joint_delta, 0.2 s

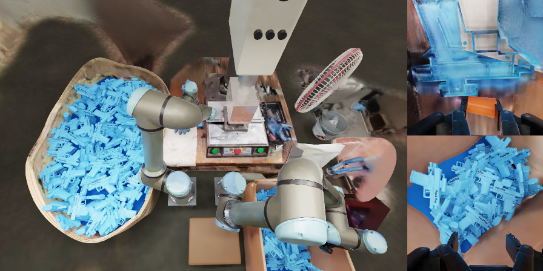R joints -193 -108 -117 -46 90 29, -244 -601 33, 0 0 -100, 75 -66 0, 67. L joints 69 -68 119 -153 -87 -18, 575 82 17, 21 -1 -98, 3 100 0, 35. Camera -191 32 1082, 46 -2 -89, -1 -100 2

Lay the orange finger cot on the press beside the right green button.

L500493497510500500465
